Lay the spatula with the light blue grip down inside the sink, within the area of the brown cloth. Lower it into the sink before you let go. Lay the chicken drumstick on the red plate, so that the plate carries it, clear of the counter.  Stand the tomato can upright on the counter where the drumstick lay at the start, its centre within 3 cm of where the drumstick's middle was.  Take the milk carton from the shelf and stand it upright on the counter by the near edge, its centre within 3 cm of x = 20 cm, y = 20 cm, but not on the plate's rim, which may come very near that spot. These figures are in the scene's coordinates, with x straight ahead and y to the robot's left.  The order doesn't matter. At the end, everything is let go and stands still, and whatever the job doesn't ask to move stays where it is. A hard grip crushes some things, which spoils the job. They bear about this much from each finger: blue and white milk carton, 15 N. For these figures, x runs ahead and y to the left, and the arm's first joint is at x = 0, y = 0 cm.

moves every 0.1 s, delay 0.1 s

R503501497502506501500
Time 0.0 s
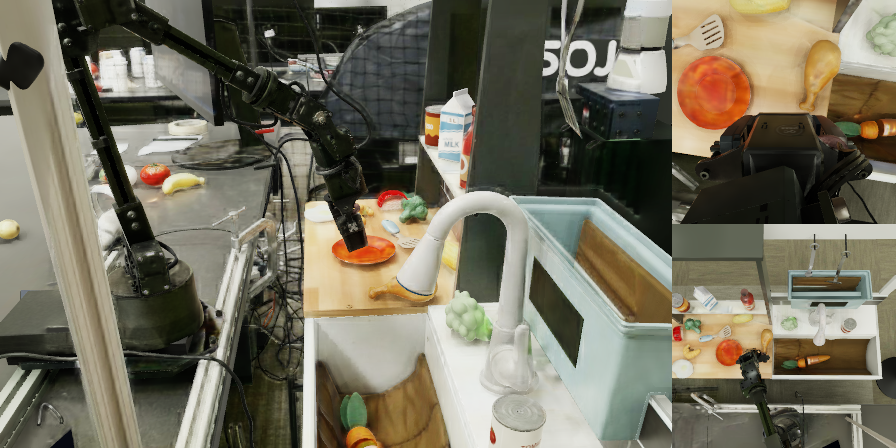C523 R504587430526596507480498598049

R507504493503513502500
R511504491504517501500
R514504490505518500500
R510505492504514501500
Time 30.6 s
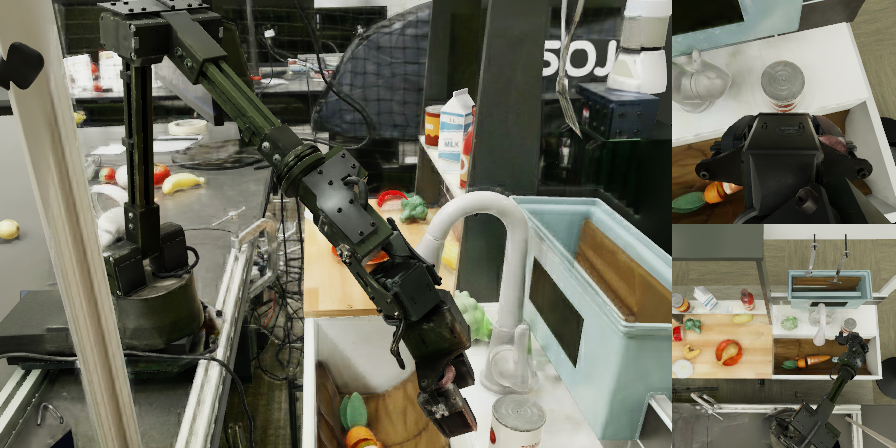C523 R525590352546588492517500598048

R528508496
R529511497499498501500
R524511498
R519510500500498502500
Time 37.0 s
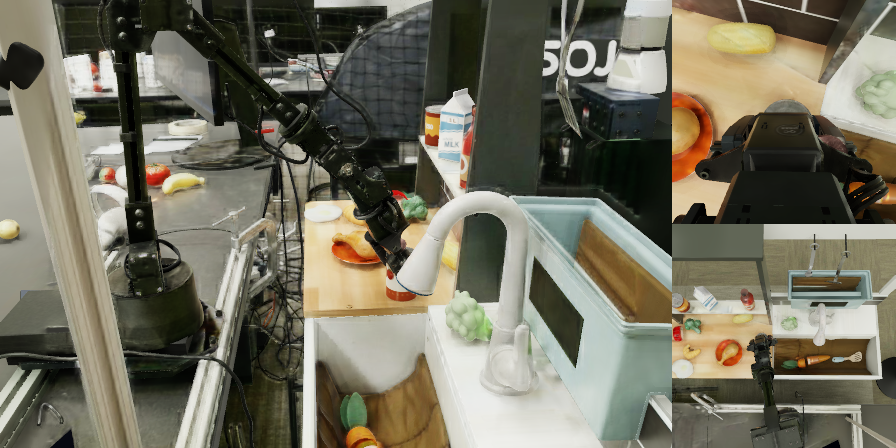C523 R519597426542590513469501595048

R502496498
R502497499
R502498500
hold
R501498500
hold
R500484499
R497470499500500499500
R500456509501496498500
R505449519501492498500
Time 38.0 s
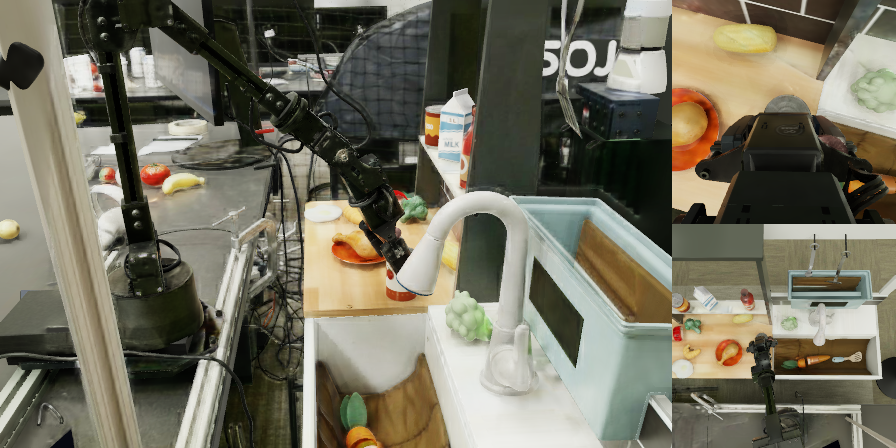C523 R517588425541590513469501595048

R512446533501486498500
R515446544501482499500
R517446548501481500500
R517446548501481500500
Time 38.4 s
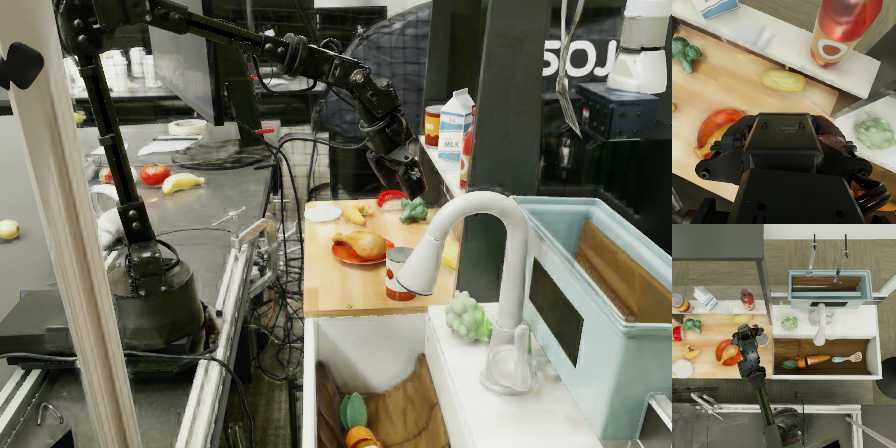C523 R522566440538590522449500586048

R520449547500482500500
R521451547500481500500
R528467538501484501500
R535481528500487500500
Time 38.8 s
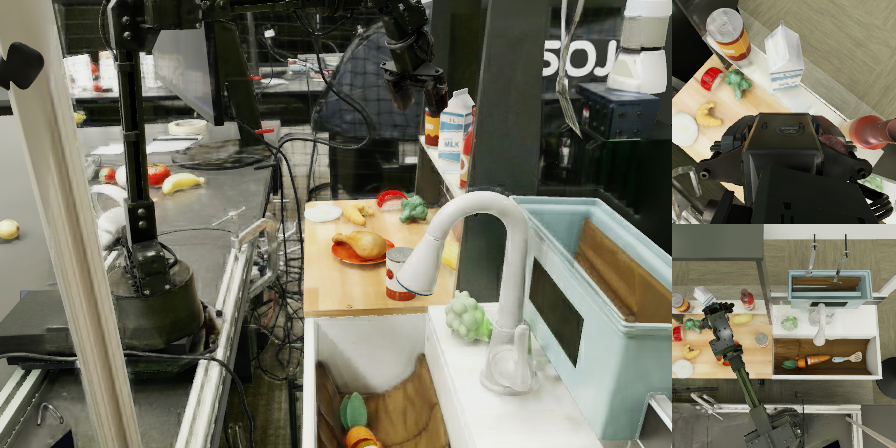C523 R530546456531590531429500570048

R530495517500491501500
R521500511500494501500
R511501503
R504501501
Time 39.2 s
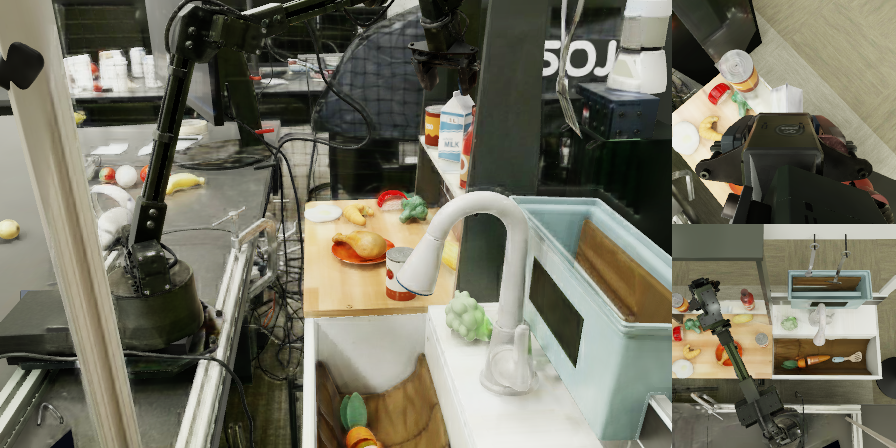C523 R539545461528590533423500564048

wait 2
R499503502
R499507503
R499507503
R499509504
R499508504
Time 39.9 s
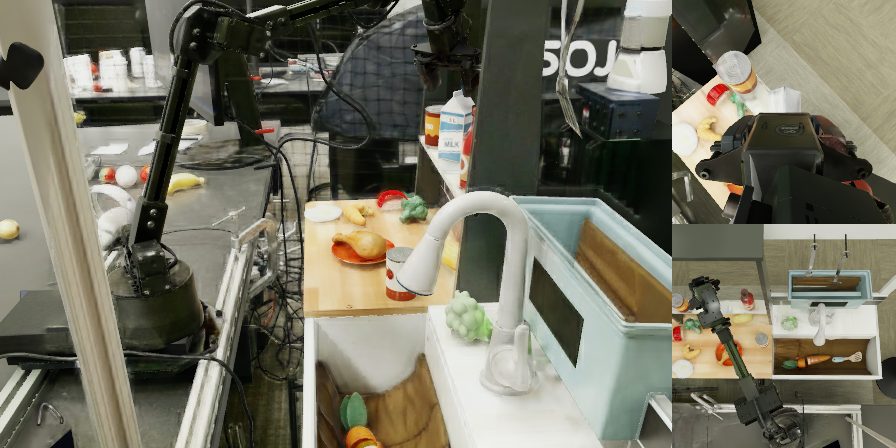C523 R539546461528590533423500564048

R499508502
R499509503
R499510503
R499509503
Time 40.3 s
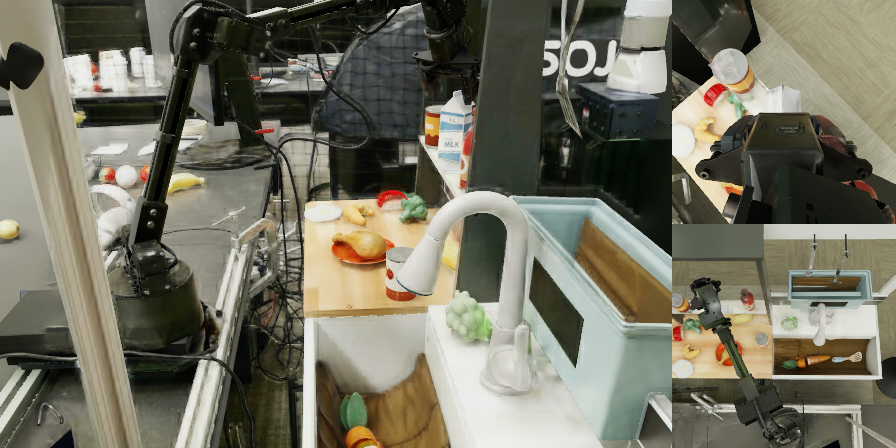C523 R540548461527590533423500564048

R500509503
R499510503
R499509503
R499511503
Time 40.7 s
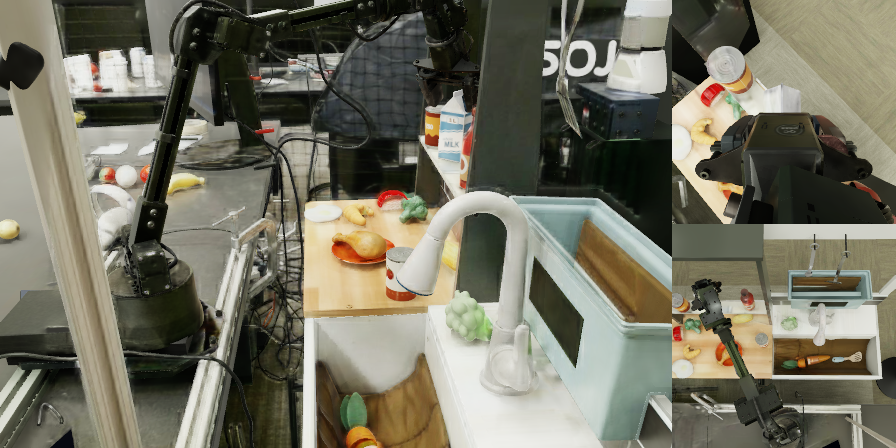C523 R540551462528590533423500564048

R499510504
R499511504
R499511503
R498512503
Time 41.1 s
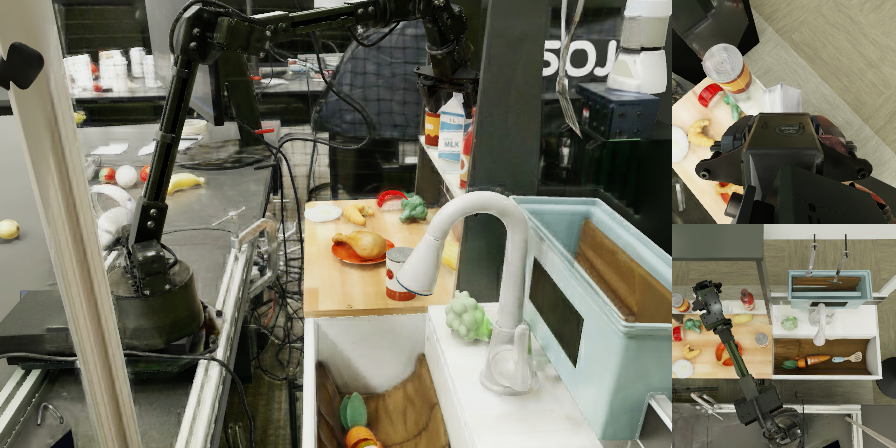C523 R540554462528590533423501564048

R499510504
R498507504500499501495
R498505503499499501495
R499503502500499501494
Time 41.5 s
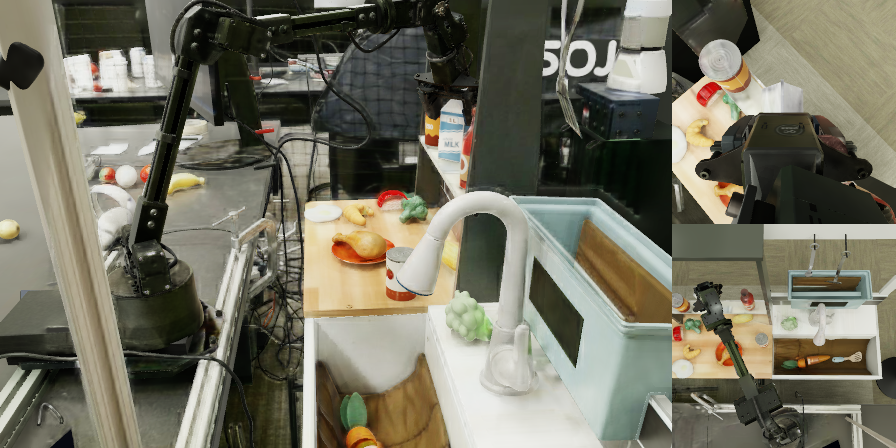C523 R540555462528590533423500564045

R499503502500499501494
R499504502499499500494
R499503502500500500494
R498502502500500500494
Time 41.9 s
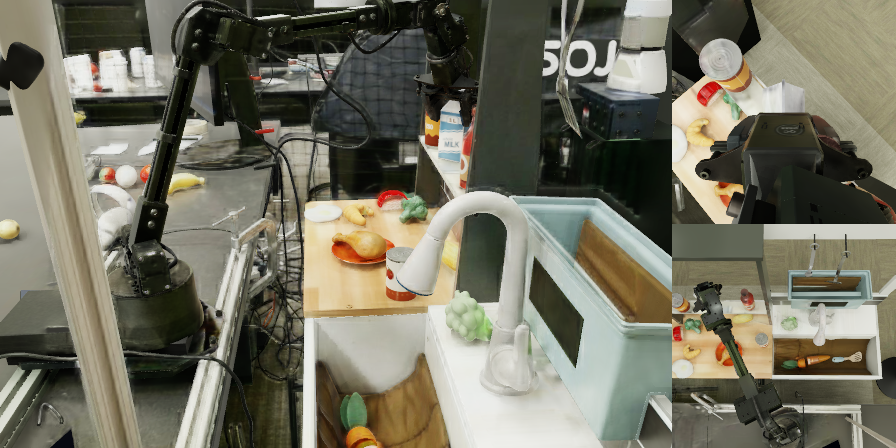C523 R540556463527590533423500563039

R500502500499500500495
R499501501500500500495
hold
R499498500500500500507
R499495499
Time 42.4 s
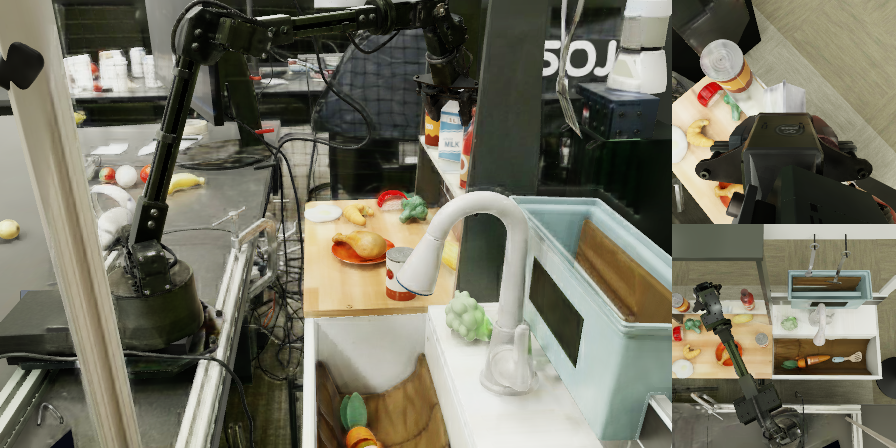C523 R540556463527590533423500563038

R499493500
R500490500
R498490499
R499488500500501498500
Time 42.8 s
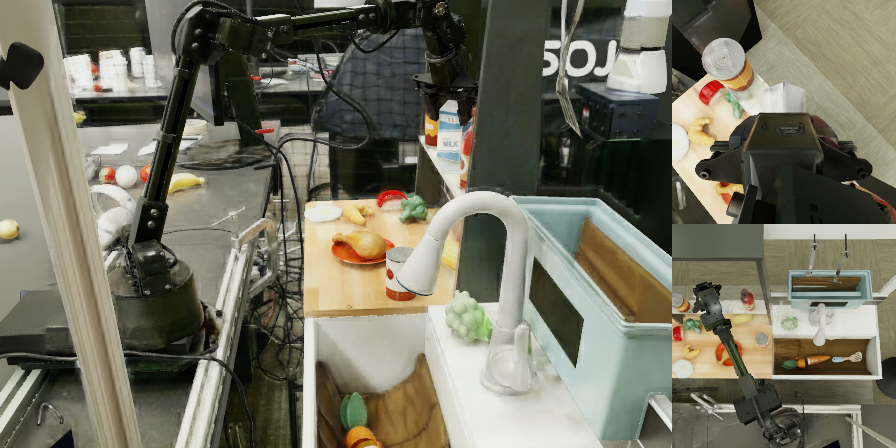C523 R540555463526591533422500563038

R500486499
R500487499
R501488498
R501491498
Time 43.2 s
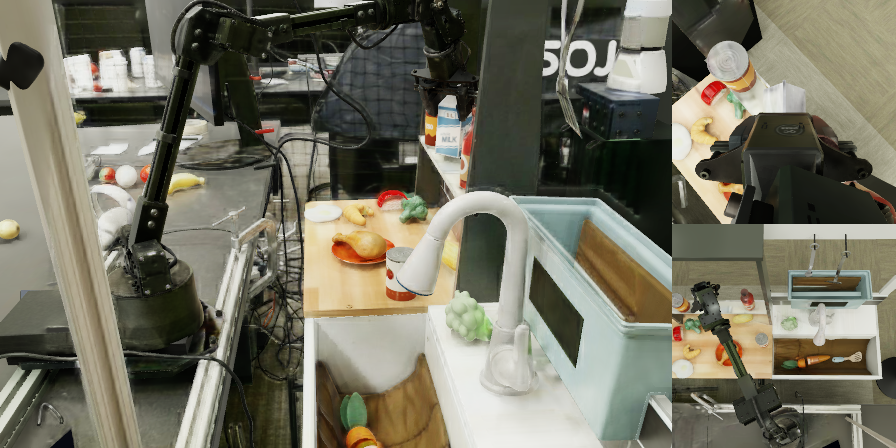C523 R539554463526591532422500563038

R501492499
R501493498
R501494498
R501495498
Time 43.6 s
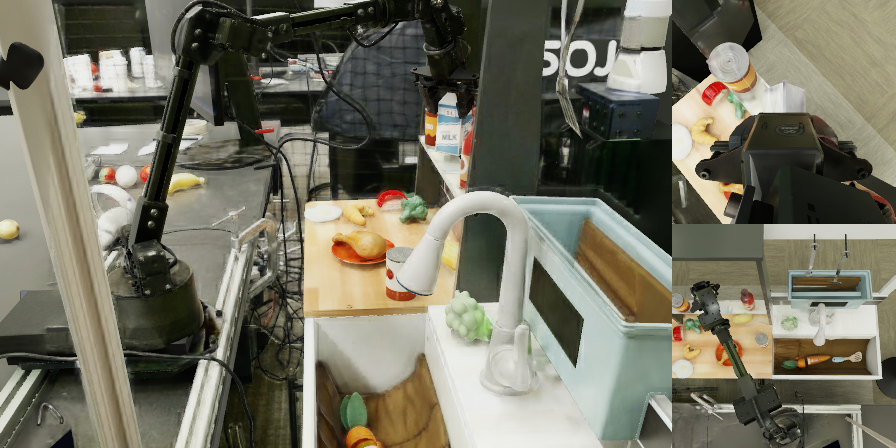C523 R539553463527591532422500563038

R501495499
R501496499
R500498499
hold
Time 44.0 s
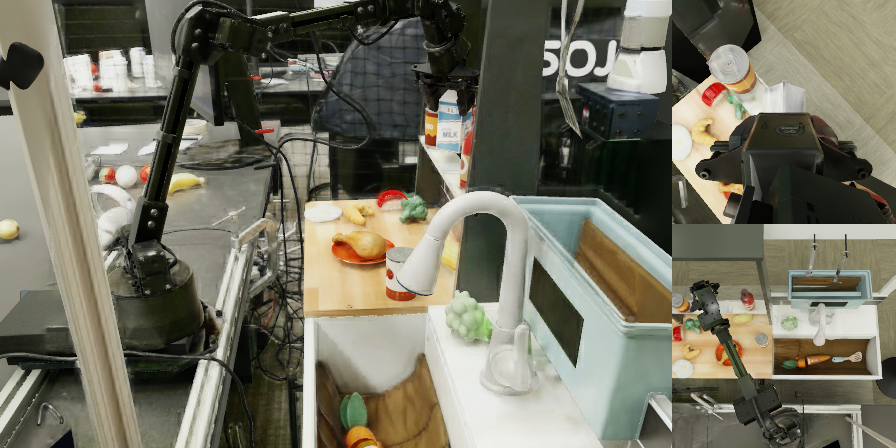C523 R540552463527591532423501563038

hold
hold
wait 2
R488502499501495500500
R476504498501490501500
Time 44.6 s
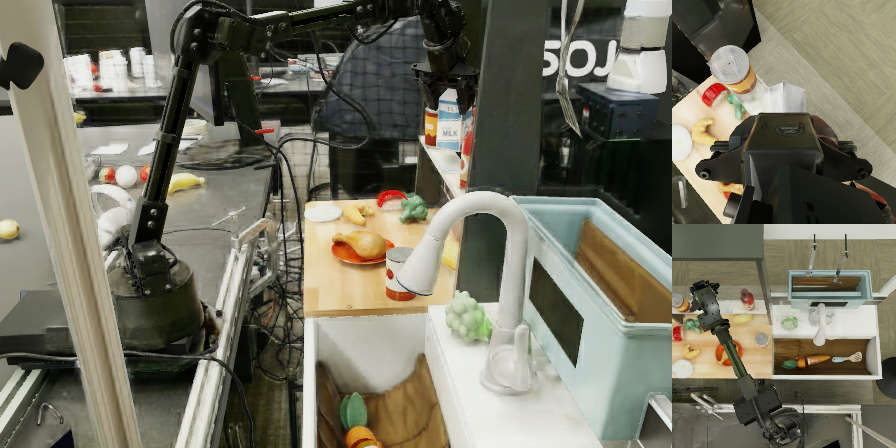C523 R539552463527591532422501563038

R459502495501484501500
R447502493501480500500
R439510490501477500500
R439519488501476500500
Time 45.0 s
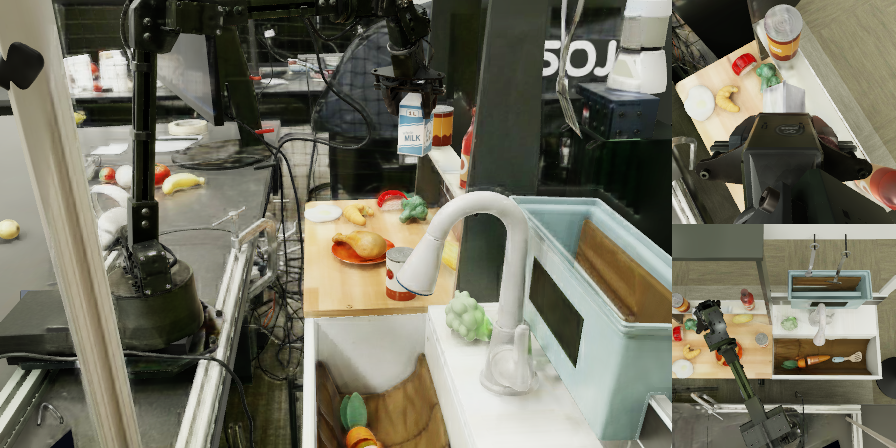C523 R522553460518591538409501542038

R442532486501476501500
R446539486501476501500
R450541486500479501500
R454542487500480501500
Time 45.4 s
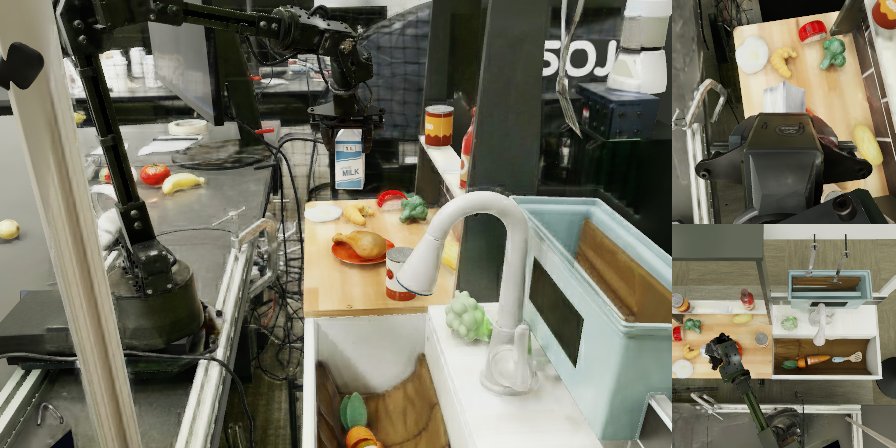C523 R498567454502590543400501504038

R466541490500486502500
R478542493499492503500
R489539497499497502500
R494538498
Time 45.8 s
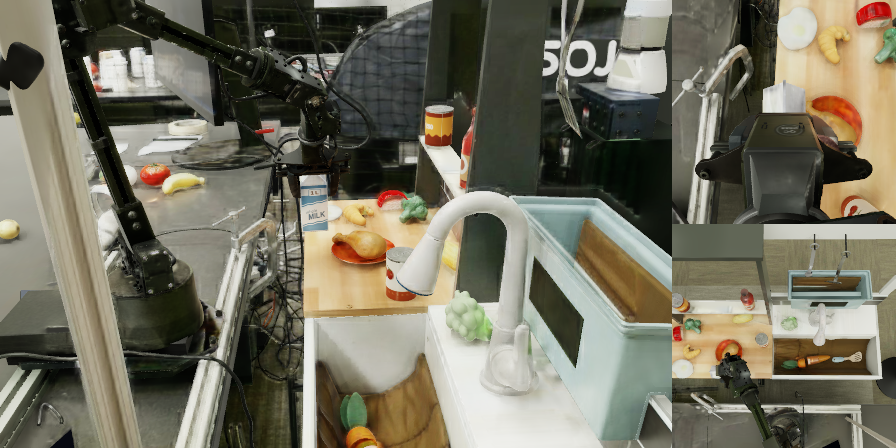C523 R489581451497590544401501490038

R496530498
R496522498
R497512499
R497507499
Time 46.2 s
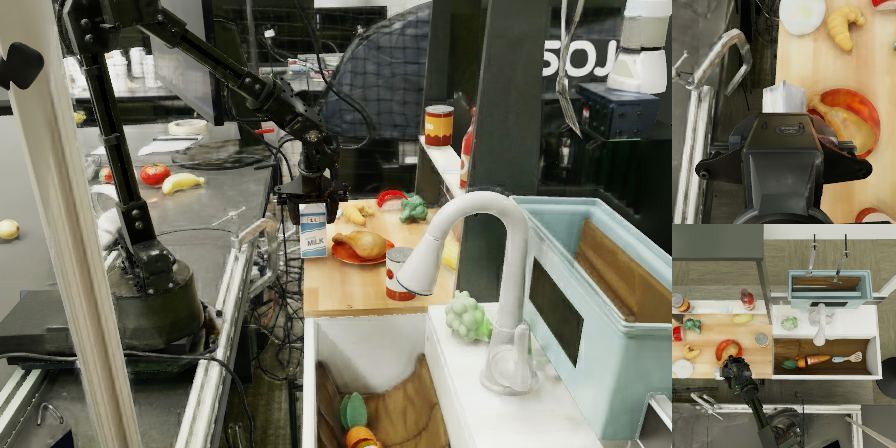C523 R488589451496590543401500490038

R497505500
R498504500
R498504500
R498505499
R498503500
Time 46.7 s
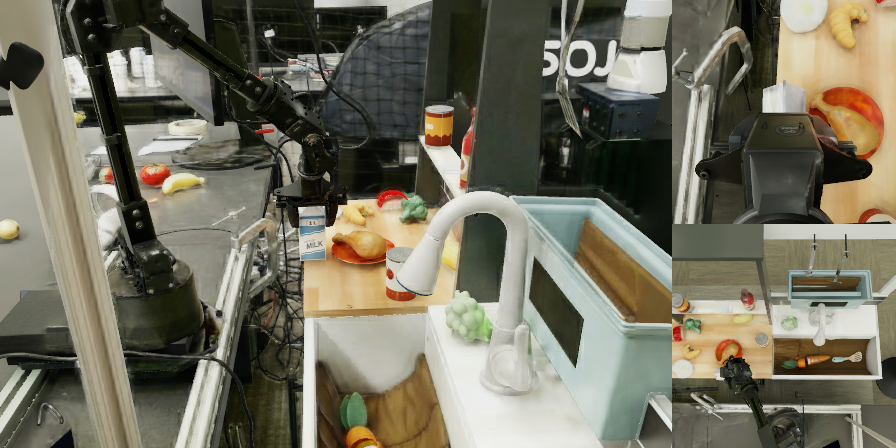C523 R488589451496590543401500490038

R499502500
hold
R499502499
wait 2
R499501500500499500514
R499501500500500500512
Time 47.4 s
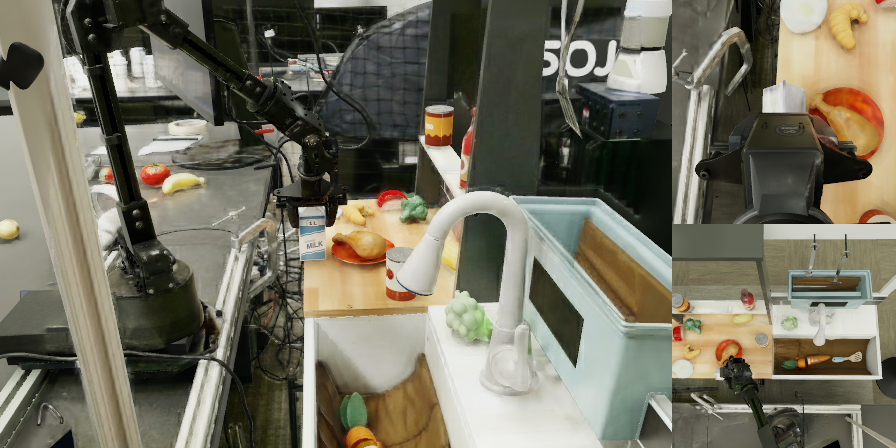C523 R488590451495590543401500490041

R499500500500500501509
R502497501
R502498501
R502497501
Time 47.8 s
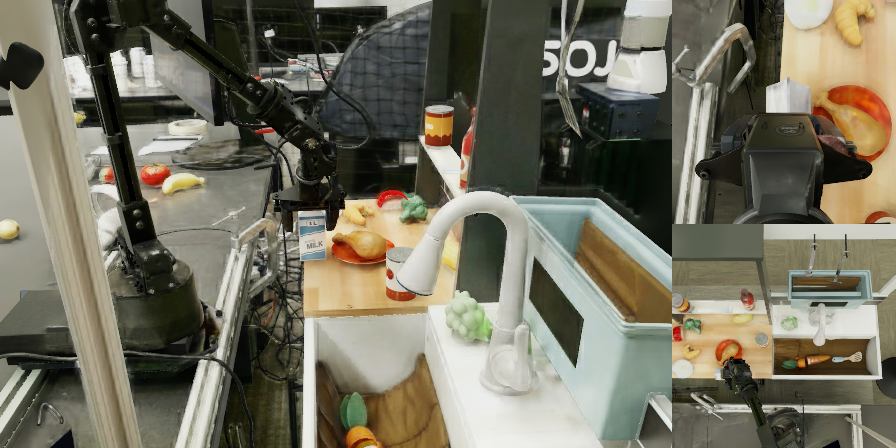C523 R487591451494590543401499489048

R504486501501500498500
R504475502
R504464500
R505457499501501497500
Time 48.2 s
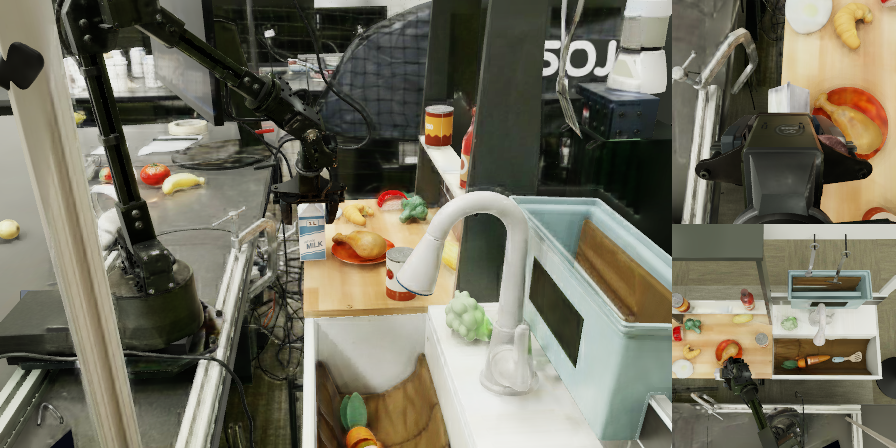C523 R487586451493590542401498489048

R501461495501501497500
R498465492
R496475493
R498483495
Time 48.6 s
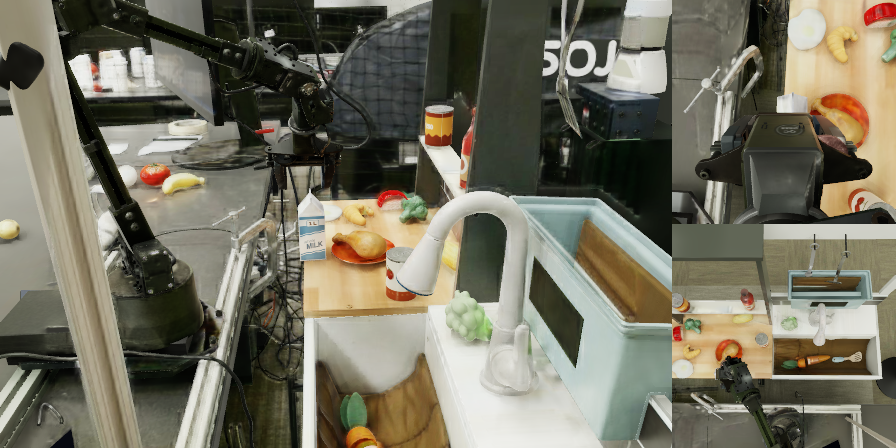C523 R486572449495590543401499490048

R500491497
R502495498
R502497498
R501498498
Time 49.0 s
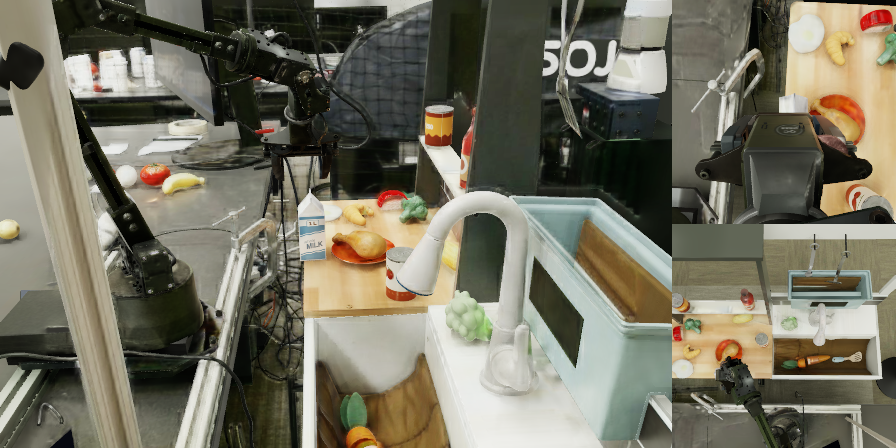C523 R485570449495590543401500490048

R501497498
R502497498
R501498499
hold
hold
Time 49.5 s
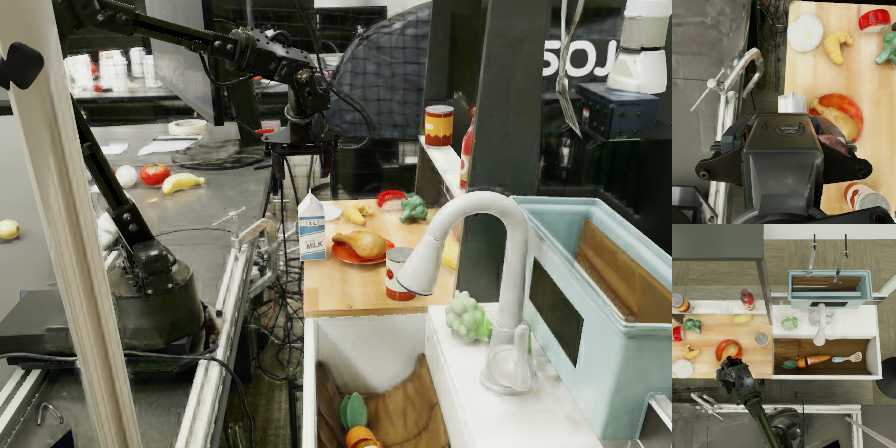C523 R486570448496590543401500490048

hold
hold
hold
hold
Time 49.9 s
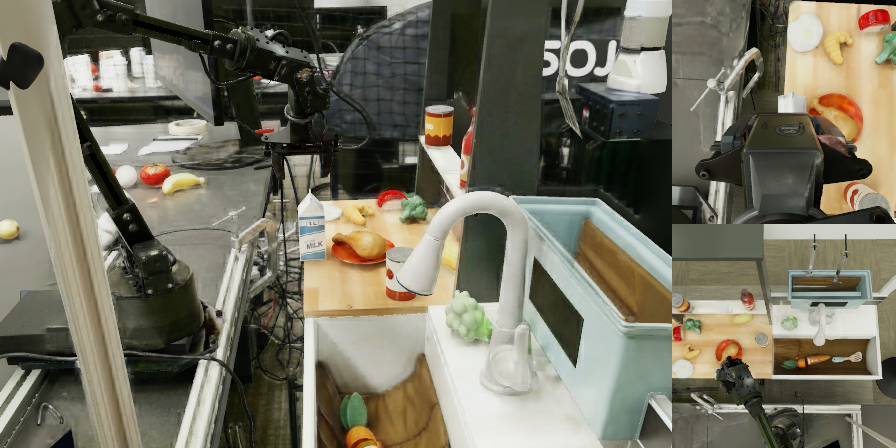C523 R486570448496590543401500490048

hold
hold
hold
hold
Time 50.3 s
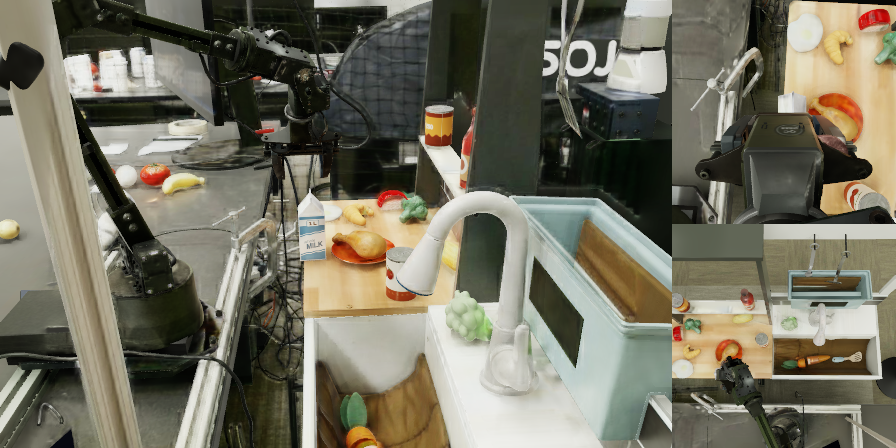C523 R486570448496590543401500490048

hold
hold
hold
hold
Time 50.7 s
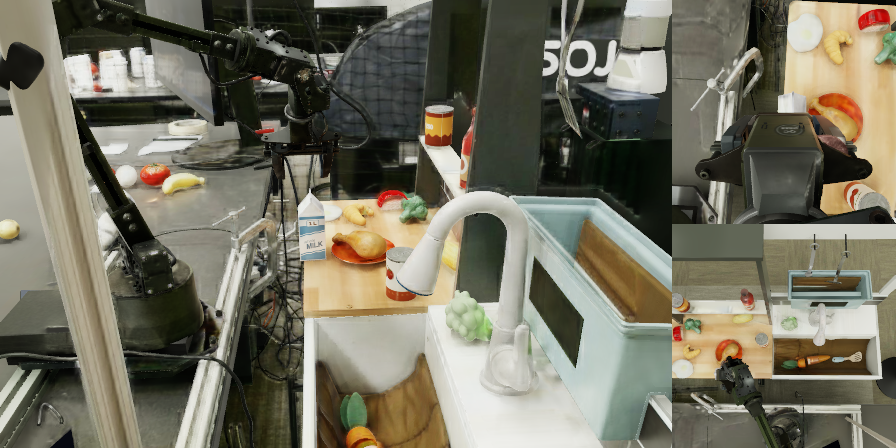C523 R486570448496590543401500490048

done
